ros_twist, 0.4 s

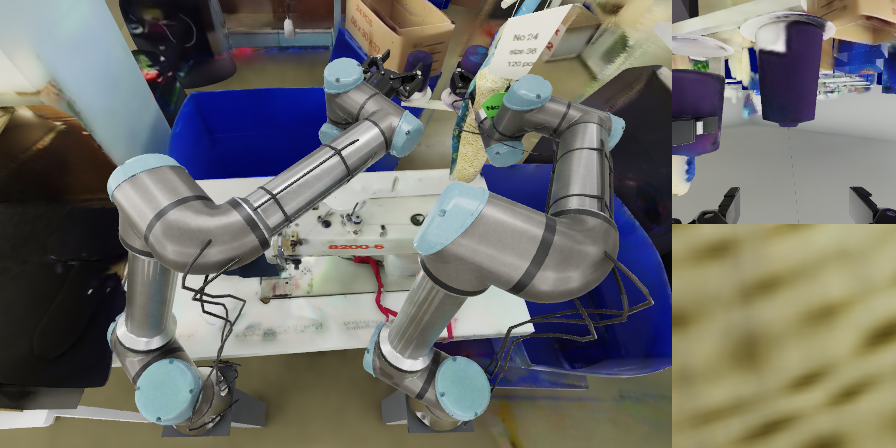R 764 -414 876, 100 4 3, -4 100 3, 74. L 725 -218 919, 81 -58 9, 58 81 -1, 87. Camera -82 -25 1459, 52 -2 -86, -1 -100 2

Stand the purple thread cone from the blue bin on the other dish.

right_twist: {linear: {x: 0.000, y: 0.000, z: 0.000}, angular: {x: 0.00, y: 0.00, z: 0.00}}
right_gripper: {position: 0.033}
left_twist: {linear: {x: 0.000, y: 0.000, z: 0.000}, angular: {x: 0.00, y: 0.00, z: 0.00}}
left_gripper: {position: 0.088}
